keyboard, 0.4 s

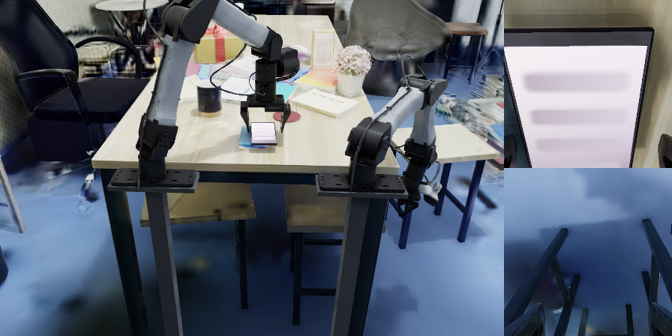R 507 876 1257, -10 99 13, -19 11 -98, 67. L 37 539 1164, 0 100 0, 100 0 0, 91. Camera 580, 0 50 87, 100 0 0

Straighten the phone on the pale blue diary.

R> d1 r1 w1 L> a1 s1
